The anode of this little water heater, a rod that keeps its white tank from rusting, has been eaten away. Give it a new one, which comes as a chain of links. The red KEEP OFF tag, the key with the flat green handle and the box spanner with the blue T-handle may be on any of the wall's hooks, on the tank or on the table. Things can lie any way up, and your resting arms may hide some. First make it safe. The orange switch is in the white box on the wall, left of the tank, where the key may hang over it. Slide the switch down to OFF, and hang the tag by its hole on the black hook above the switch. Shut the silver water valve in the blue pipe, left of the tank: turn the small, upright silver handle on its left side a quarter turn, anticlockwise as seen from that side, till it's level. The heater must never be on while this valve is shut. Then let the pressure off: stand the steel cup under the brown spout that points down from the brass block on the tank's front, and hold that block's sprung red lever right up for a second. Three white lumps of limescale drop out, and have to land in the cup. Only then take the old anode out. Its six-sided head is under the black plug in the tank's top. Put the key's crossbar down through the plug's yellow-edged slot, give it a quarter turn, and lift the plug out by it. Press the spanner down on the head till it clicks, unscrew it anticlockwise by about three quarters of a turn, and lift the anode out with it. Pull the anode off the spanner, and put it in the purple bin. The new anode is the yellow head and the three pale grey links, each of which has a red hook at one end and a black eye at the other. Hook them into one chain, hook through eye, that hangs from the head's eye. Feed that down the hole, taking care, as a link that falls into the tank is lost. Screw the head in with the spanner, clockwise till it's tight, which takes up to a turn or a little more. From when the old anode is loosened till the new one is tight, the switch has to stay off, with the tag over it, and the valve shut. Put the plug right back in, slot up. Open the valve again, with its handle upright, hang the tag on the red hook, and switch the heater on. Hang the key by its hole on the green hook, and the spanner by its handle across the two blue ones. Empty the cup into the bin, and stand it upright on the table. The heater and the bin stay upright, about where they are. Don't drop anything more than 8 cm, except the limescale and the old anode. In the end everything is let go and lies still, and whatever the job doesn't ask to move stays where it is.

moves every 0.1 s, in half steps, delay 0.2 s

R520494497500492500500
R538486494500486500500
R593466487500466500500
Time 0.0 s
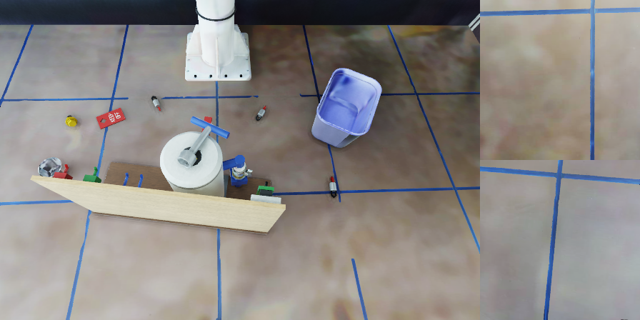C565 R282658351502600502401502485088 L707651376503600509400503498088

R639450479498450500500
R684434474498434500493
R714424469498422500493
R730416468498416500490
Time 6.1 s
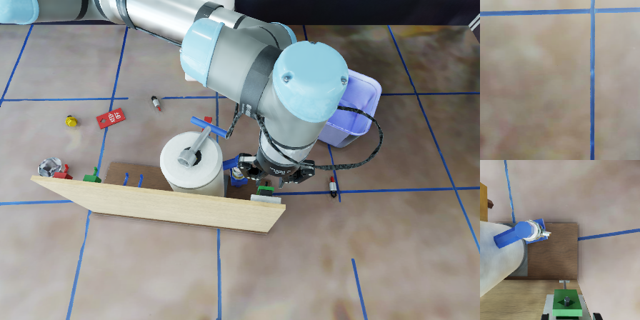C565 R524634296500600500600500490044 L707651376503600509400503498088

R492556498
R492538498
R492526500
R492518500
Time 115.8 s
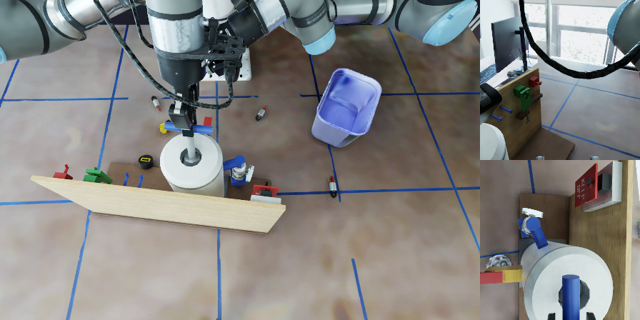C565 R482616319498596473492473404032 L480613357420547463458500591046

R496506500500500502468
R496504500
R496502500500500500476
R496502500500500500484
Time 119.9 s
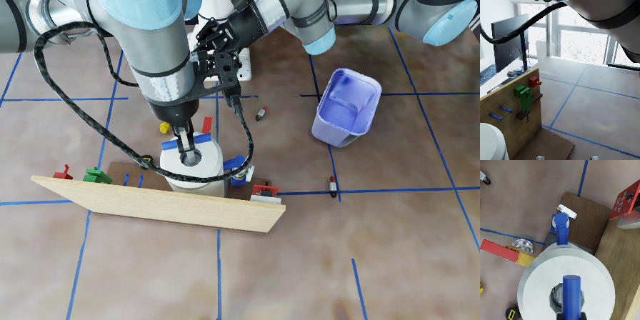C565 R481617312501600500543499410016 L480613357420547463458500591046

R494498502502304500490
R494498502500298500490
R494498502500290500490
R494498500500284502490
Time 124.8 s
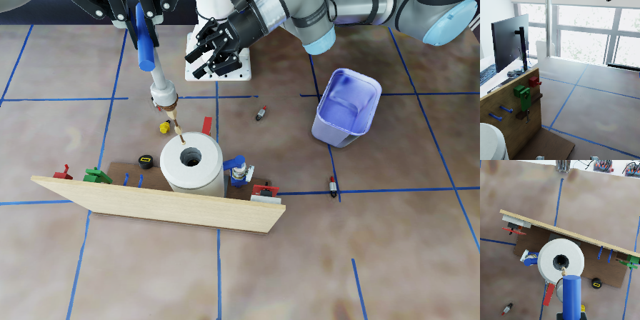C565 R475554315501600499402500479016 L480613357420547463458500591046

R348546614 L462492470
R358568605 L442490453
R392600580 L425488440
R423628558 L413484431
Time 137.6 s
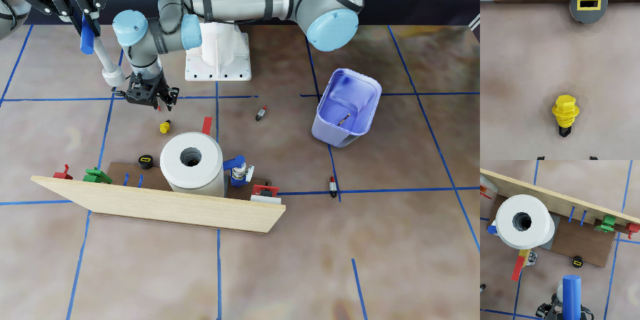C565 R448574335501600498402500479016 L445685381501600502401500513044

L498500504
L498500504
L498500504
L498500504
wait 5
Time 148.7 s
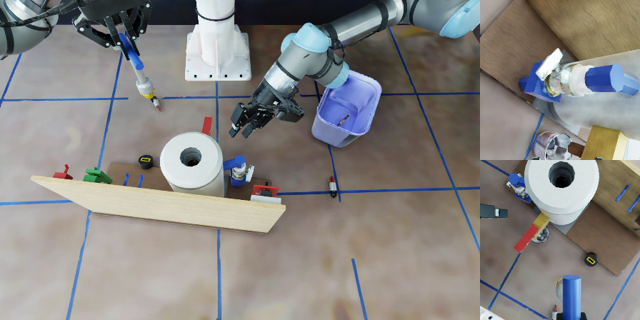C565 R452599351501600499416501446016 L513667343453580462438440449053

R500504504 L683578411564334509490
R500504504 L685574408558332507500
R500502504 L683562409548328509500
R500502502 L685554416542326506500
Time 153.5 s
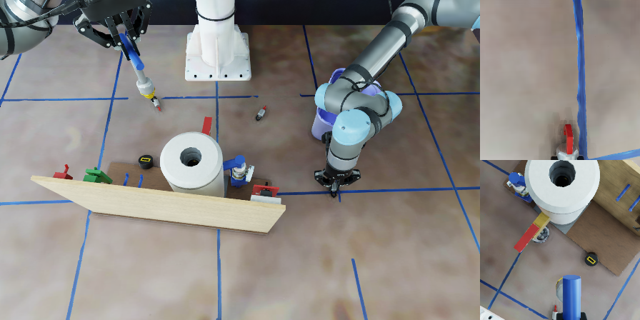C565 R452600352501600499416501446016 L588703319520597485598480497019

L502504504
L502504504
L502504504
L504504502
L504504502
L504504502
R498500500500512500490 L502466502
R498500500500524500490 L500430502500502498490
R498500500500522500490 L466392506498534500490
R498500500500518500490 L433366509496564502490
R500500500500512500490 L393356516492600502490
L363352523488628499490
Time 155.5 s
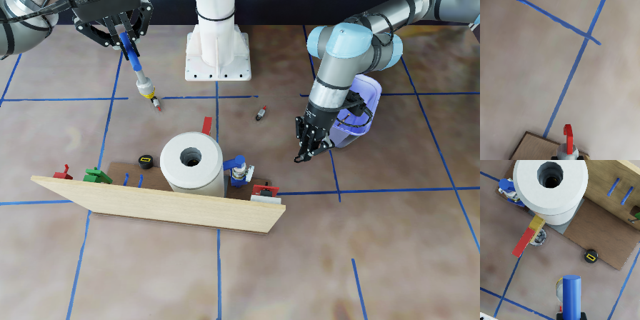C565 R452600351501600499411501455016 L549657328488591461527465410019

L313426550429650476490
L307434552421648476490
L307434560411644475490
L308430568405640475490
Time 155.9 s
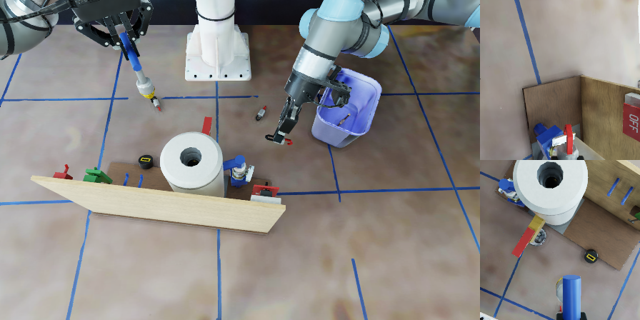C565 R452600351501600499411501455016 L528646334467581452468443425019

L312446566395632476490
L314458564389626476490
L317498548379616478490
L318534536373610477490
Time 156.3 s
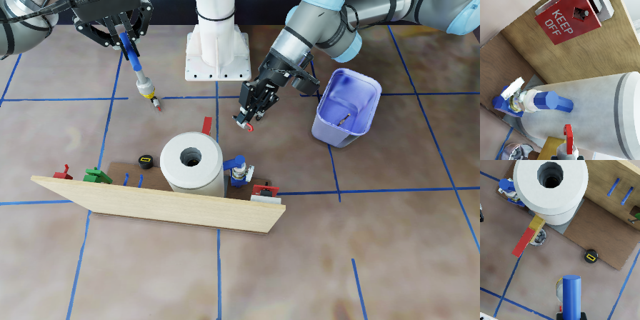C565 R452600351501600499411501455016 L504639342444565449432428483019

L328560535363598479490
L340578538357590480490
L359580547355576482490
L377578554353566486490
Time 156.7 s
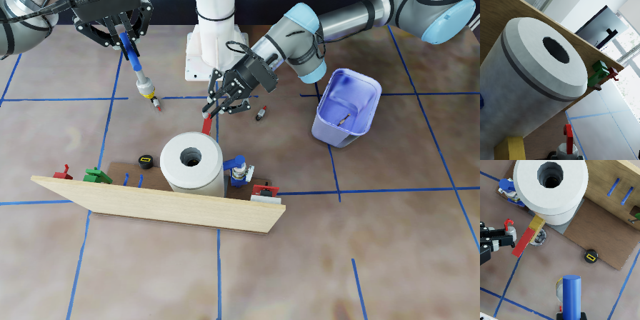C565 R452600351501600499411501455016 L482643346425543450434444551019

L388554538382548490490
L395532519410532495490
L410512501444518497490
L425500488468510498490
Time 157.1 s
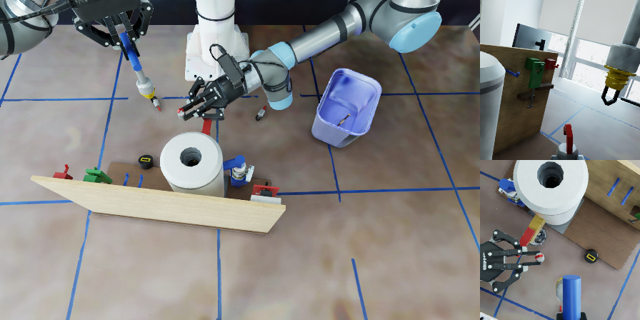C565 R452600351501600499411501455016 L467651351413520454451487586019

L449498487484506499490
L468498490492502500490
L482500495
L492500496
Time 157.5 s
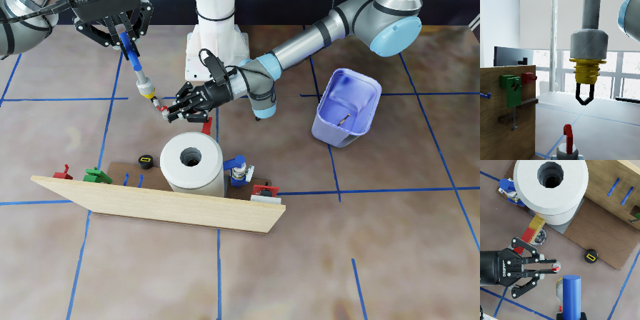C565 R452600351501600499411501455016 L458651350412514456455499589019

L496500498
hold
hold
hold
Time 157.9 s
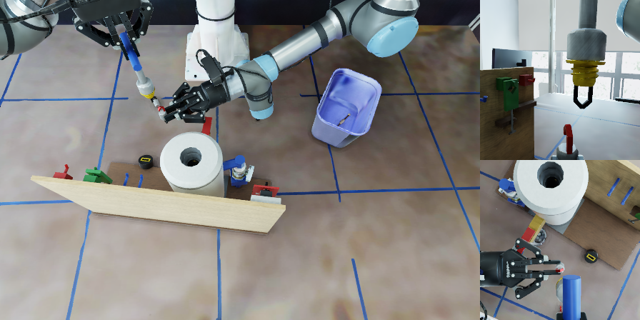C565 R452600351501600499411501455016 L457650350412514455455500589019

hold
L497500512500504500490
L495498524
L495484526500506500490
L495468524
L497456516
L499448510
L500458506
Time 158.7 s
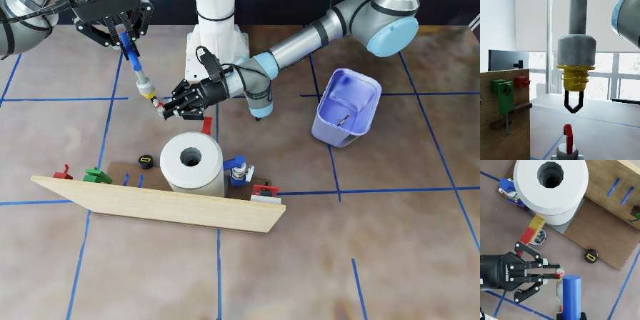C565 R452600351501600499411501455016 L457648352411514457457500590019

L502470502
L502482500
L502490500
L496496496
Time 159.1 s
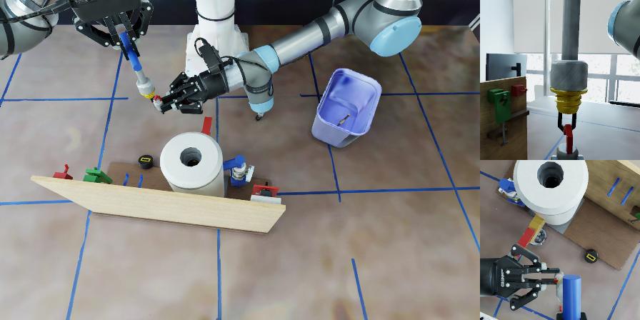C565 R452600351501600499411501455016 L456643353410514458457500590019

L488500491
L481504489
L475504487
L479506489
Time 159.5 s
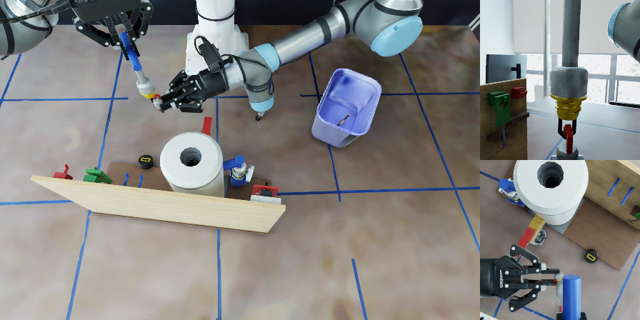C565 R452600351501600499411501455016 L456642353410514458457500590019

L484504491
L492508496
L496512498
L498512498
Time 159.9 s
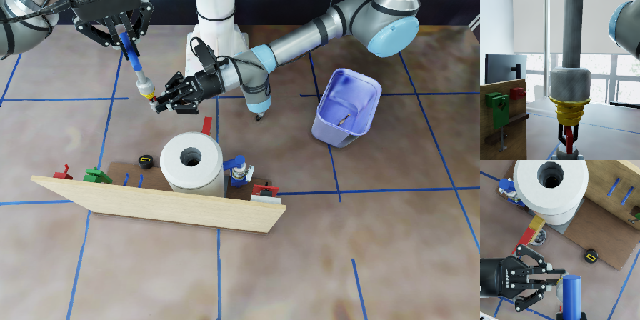C565 R452600351501600499411501455016 L453642352410514458457500590019

L498512500
L498508500
L498506500
L498506500
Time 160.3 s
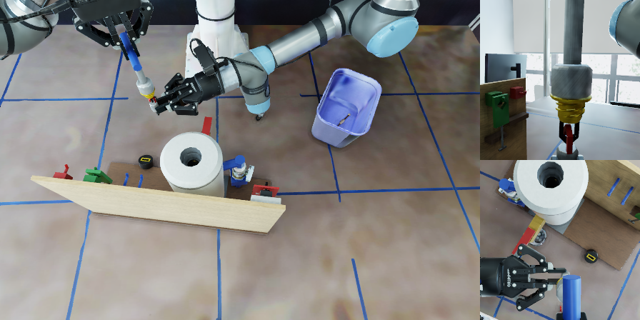C565 R452600351501600499411501455016 L453643351410514458457500590019

L498506500
L498506500
L498504500
L498504500
L498504500
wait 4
L500502502500500500525
L500502502500500500525
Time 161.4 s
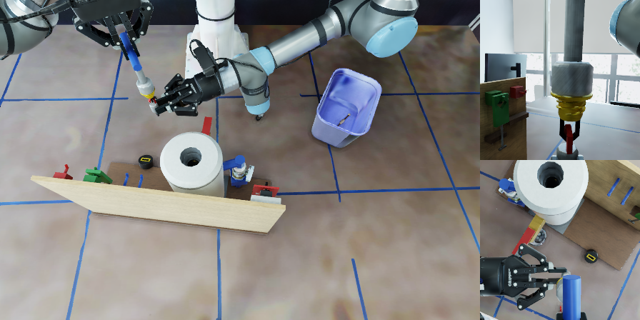C565 R452600351501600499411501455016 L453644351410514458457500590019

L500500502500500500525
L500500502500500500525
L521498511500500500522
L541494520500500500507
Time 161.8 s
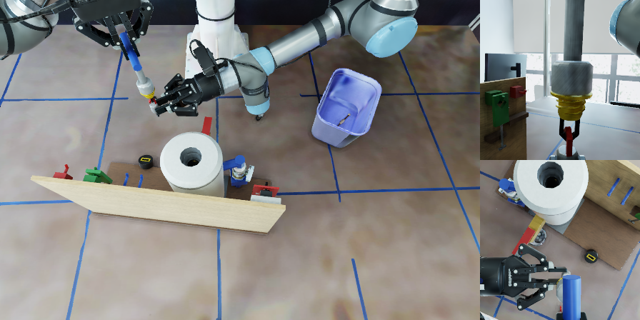C565 R452600351501600499411501455016 L453644351410514458457500590037

L564496533514498501500
L578500544526494501500
L566518548566484505500
L550536547600474509500
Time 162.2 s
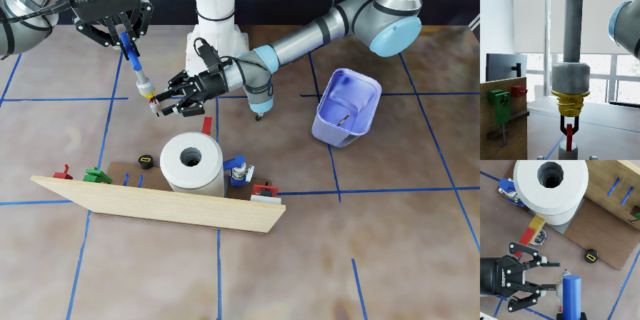C565 R452600351501600499411501455016 L458643354411515458457497590044

R500496500 L536550548627462515500
R500492500 L530560548643452516500
R500478500 L531564552649440518500
R498464500 L537566554651432516500
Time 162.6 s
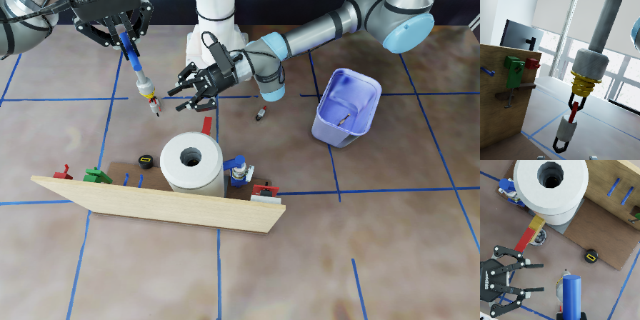C565 R452599352501600499411501455016 L464648359415529457448460576044

R498450498 L549564559649420516500
R498440500 L559562563647412516500
R498438500 L573560566641402513500
R500438500 L583558566638394511500
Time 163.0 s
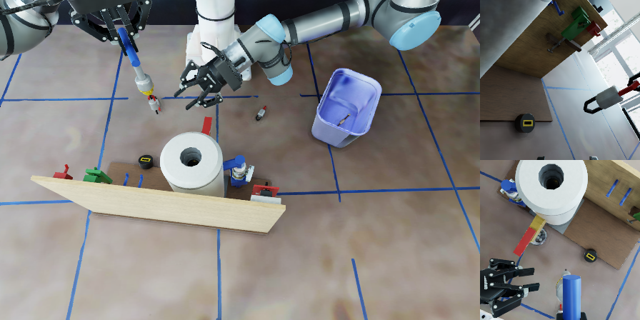C565 R452595352501600499411501455016 L468655366424551459438424520044

R500444500 L597566559630386509500
R500450498 L610576550624380507500
R498462498 L624582543616372504500
R498472498 L632588537608366502500
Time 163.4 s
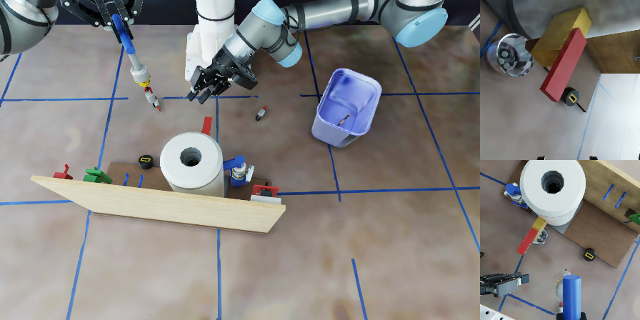C565 R452588352501600499411501455016 L478663373439571464449430450044

R498482498 L642584534600360499500
R498490498 L649582532592354497500
R500494498 L652574534584348494500
L656568538577344492500
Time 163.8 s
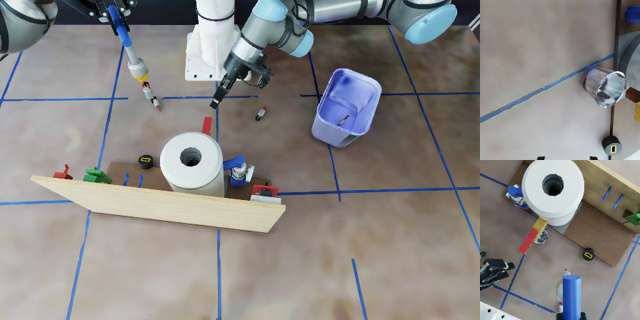C565 R452585352501600499411501455016 L494674377458586471492464407044

L660560540567342487500
L662552543561340485500
L642540540549360485500
L620530534537380486500
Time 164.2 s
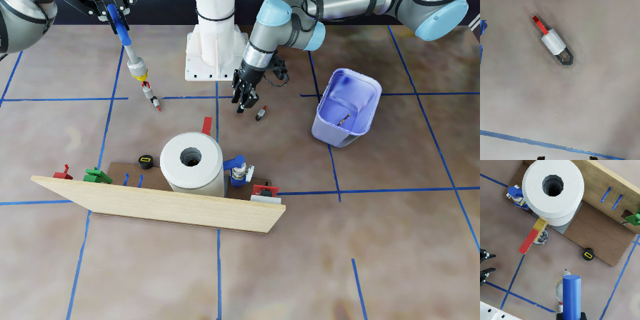C565 R452585352501600499411501455016 L512682382478595479552493415044

L583518524525416489500
L553510515514448493500
L530504508508472494500
L516502503504486498500
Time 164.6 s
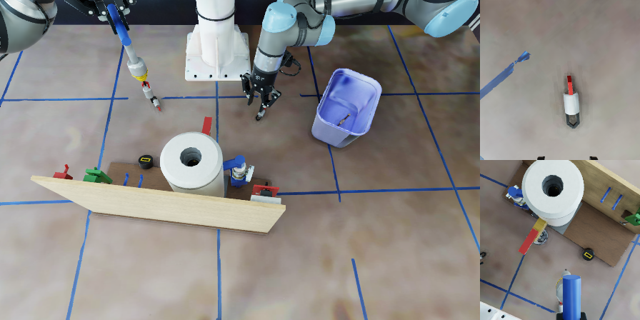C565 R452585351501600499411501455016 L525686386491599487584500446044

L510500501502494498500
L506498500
L504498500
hold
